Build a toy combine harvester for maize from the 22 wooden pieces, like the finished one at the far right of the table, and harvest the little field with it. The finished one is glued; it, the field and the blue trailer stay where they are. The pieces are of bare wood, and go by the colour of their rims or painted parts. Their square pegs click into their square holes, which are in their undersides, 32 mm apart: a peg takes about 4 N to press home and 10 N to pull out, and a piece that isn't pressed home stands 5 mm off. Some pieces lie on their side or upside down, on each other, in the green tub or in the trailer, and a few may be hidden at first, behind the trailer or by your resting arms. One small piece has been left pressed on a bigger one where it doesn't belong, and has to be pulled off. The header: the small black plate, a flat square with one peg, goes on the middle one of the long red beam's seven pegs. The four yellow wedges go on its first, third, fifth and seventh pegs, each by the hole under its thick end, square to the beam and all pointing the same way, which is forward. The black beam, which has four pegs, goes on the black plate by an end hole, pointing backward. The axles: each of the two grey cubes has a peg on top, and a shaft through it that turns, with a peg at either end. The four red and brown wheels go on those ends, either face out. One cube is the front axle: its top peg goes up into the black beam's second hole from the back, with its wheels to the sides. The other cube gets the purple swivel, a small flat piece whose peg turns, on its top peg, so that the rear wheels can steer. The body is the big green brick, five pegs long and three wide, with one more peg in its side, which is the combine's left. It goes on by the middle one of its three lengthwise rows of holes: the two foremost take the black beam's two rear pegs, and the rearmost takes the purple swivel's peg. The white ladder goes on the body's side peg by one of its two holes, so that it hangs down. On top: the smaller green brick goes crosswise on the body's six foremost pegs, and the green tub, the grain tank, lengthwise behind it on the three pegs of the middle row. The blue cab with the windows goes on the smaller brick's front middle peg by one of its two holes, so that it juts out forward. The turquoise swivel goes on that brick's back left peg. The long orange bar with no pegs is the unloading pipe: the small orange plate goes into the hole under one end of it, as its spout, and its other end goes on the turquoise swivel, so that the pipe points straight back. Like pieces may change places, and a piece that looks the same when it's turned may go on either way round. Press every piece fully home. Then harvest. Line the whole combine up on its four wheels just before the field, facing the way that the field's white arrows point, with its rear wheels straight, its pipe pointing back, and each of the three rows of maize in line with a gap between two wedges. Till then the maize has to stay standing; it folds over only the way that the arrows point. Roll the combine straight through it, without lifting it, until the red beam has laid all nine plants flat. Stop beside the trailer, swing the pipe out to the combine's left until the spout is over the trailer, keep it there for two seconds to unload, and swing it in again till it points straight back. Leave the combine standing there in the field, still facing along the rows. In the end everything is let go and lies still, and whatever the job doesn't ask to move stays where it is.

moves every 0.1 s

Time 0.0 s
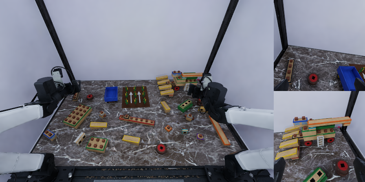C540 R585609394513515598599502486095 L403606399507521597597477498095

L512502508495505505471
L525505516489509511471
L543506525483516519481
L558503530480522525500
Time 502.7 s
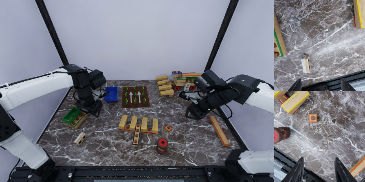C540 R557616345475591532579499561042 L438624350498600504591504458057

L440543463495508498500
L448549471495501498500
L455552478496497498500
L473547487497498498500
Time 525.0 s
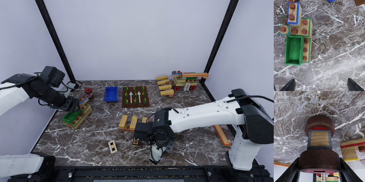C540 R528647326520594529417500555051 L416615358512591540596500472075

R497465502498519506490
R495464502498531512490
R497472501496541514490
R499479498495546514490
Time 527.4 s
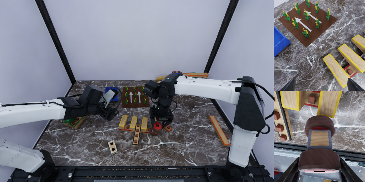C540 R520633340485597482599514494051 L467629366548565558574506433075

R478487513482550507490 L578479478523514474500
R479487513481549507490 L575476470522514472500
R480487512481545507490 L566480460520514470500
R480488511481542506490 L560484454518514469500
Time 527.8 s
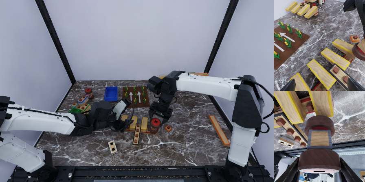C540 R519632344474594478586512450051 L487632353569546556560505420075

R481488510483536506490 L545490455515513470500
R481488509484532506490 L536490457513511470500
R482488508486527506490 L531481479510506474500
R483488508487524506490 L531473497508502478500
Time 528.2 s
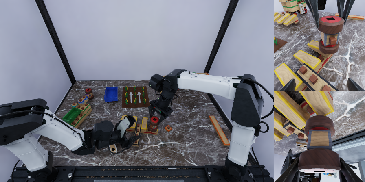C540 R517631347467591476567505426051 L496640340581532548550504413075

R484489507488521506490 L525465508506500481500
R485490507489518505490 L520465507504499484500
R485490504492513505490 L514470505503499487500
R486491503494508505490 L511476503502500490500
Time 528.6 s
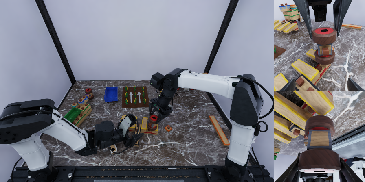C540 R517630349463590475555500417051 L499636341584524549550502414075

R487491501496505506490 L510479503502500491500
R487491501497504506490 L510480503502500492500
R487492501497503506490 L509482502502500492500
R488492501497503506490 L506489501501500495500
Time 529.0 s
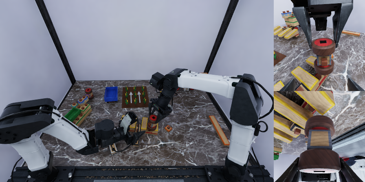C540 R516630349462589475553499415051 L501631342585518550550500414075

R489492501498502505490 L503497500
R492494501499501504490
R496498501
R499501500
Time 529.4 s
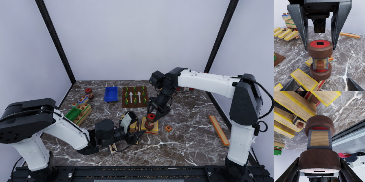C540 R513628349457587474552500414051 L502631342585517550550500414075

R500501500
hold
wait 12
L509501505
L519500510500501499500
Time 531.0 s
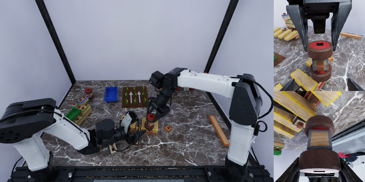C540 R513628349457587474552500414051 L503631343585517550551500414075

L527502515
L529505516
L522509514
L516511510
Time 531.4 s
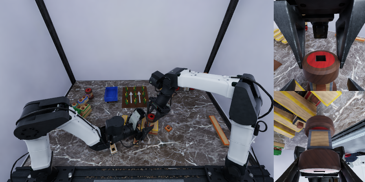C540 R513628349457587474552500414051 L511632348584516551552499415075

L508509504
L503503501
L502496499
L502493498501502498500
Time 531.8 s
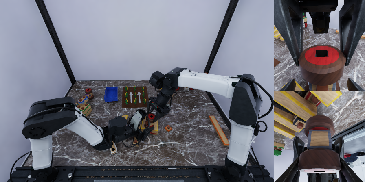C540 R513628349457587474552500414051 L512636349584518551552500414075

L502493499501502498500
L502493499501502498500
L501494499
L501494499
L500494500
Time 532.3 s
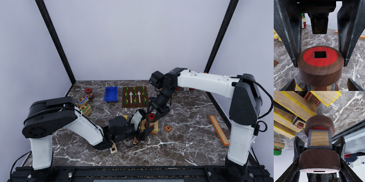C540 R513628349457587474552500414051 L513636349585518550550499414075

L500495500
L500495500
L500496500
L500497500
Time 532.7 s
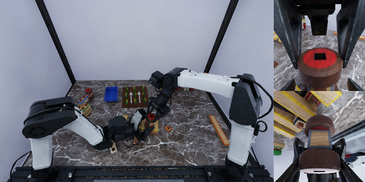C540 R513628349457587474552500414051 L513635349585517549550499413075

L500498500
L500498500
L500498500
hold
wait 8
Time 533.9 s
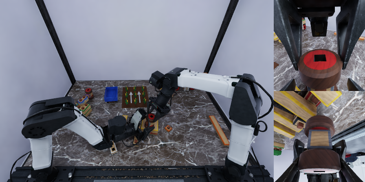C540 R513628349457587474552500414051 L513634349585516549550499413075

hold
hold
L499500500500500500460
L499501500500500500460
L500501500500500500460
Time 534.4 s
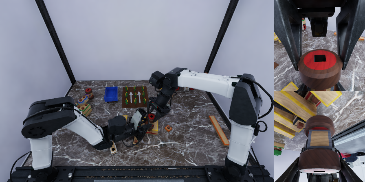C540 R513628349458587474552500414051 L513634349585516549550499414034

L500501500500500500463
L500501500500500500470
L500501500500500500470
L500501499500500500470
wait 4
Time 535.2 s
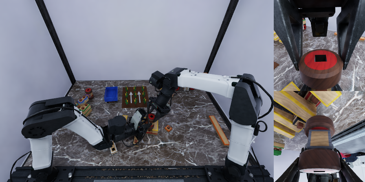C540 R513628349458587474552500414051 L513634349585516550550499414031

R500500499500500500514
R500500500500500500514
R500500499500500500513
hold
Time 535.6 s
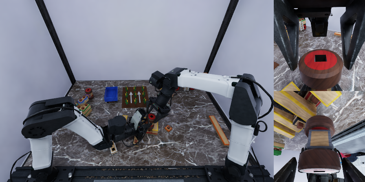C540 R513628349458587474552500414063 L513634349585516550550499414031

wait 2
R508485504
R516470508
R533463515509492501500
R549465517518485501500
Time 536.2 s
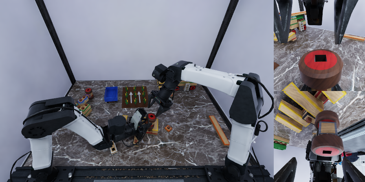C540 R517620355455587479553507415063 L513634349585516550550499414031

R562478511525476498500 L502486501496501508490
R565484508532470497500 L504470502491501516490
R566494504534466494500 L498470499485501527490
R565502504534465490500 L491475494481502534490
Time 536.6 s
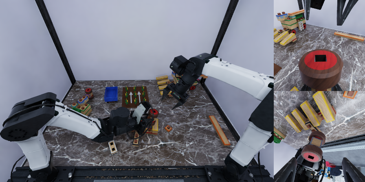C540 R536612358458591496570530435063 L515622350584525549550500413031

R564506506534464487500 L471510486475502544490
R562506508535463485500 L454549478469501554490
R562507507535463482500 L434560470465500559490
R561507506535462479500 L419546462464499559490
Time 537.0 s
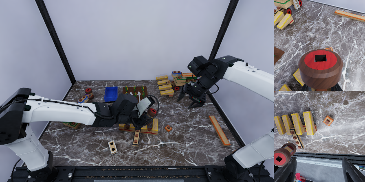C540 R555612357467594513589535471063 L510624347569561539549502413031

R559508504532463476500 L406524456465498556490
R557509504530464474500 L396508451466496555490
R549510504524469475500 L390515448467495552490
R542511504520473476500 L387524445469495550490
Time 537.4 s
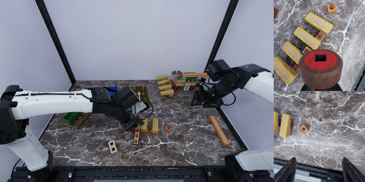C540 R570613356478593529597522504063 L494626340541588524549501413031

R532510504515478480500 L396539450473495543490
R526510504512483482500 L411546456477495536490
R516508505508488487500 L433545467483496526490
R509507506505493491500 L453537476488496519490
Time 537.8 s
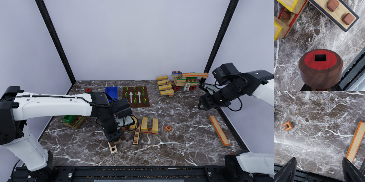C540 R579614355487592538597504524063 L469640329507600505551501414031

R505506507503496495500 L471523487492497511490
R503507507502499497500 L480515494494497507490
R503508506 L483512498495497506490
R502508506 L483511498495498506490
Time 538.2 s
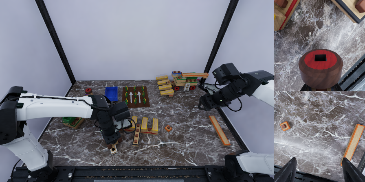C540 R579614355488591539596502527063 L466644329505600504553501415031

R502506505 L483509495495499507490
R501503504 L483508492495500507490
R501501503 L484507491495500507490
R501502501 L483507491495500508490
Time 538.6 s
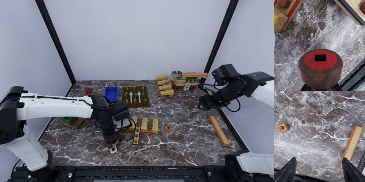C540 R580615356489591540596500526063 L466645330505600504554501416031

L484506491495500508490
L484506491495500508490
L484506491495500508490
L485505492495500507490
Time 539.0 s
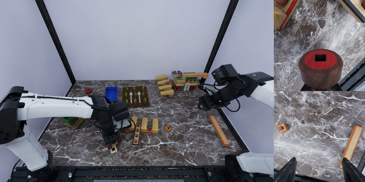C540 R580615357489591540597500526063 L465645329504600503554500416031

L488505493496500506490
L492502496498500504490
L497501498
hold
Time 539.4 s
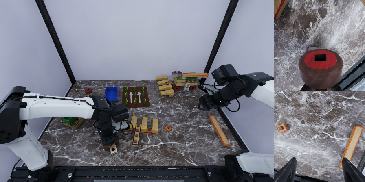C540 R580615357489591540597500526063 L462646328499600500554500416031

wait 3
L502501500500504499490
L503503500500509500490
L503505499500513500490
L504507499500516500490
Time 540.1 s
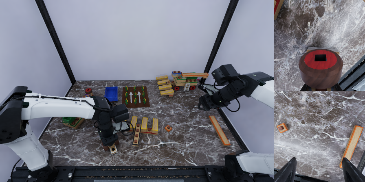C540 R580615357489591540597500526063 L462647327497600499548500412031

L504505500501512499490
L505503500501508498490
L505501500501505498490
L506500500501503498490
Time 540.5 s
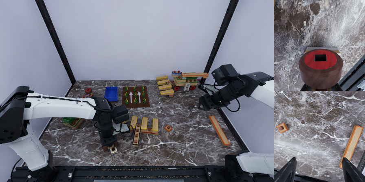C540 R580615357489591540597500526063 L461648327496600498542500409031

L506500500501502498490
L506500500501502498490
L505500501
L504500501
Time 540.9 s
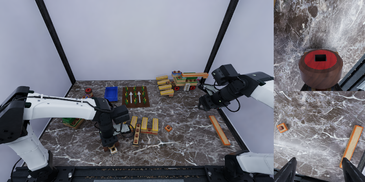C540 R580615356489591540597500526063 L462648327497600499540500409031

L502500501
hold
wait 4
L501501500
hold
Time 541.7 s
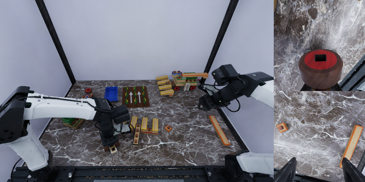C540 R580616356489591540597500526063 L463649327498600499540500408031

L501502500
L501504500
L501505500
L500508500
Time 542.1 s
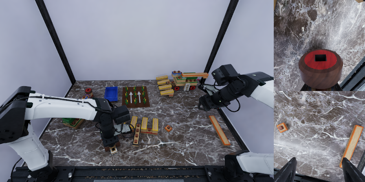C540 R580616356489591540597500526063 L463649327498600499540500408031

L499510500
L499511500
L500511500
L500508500
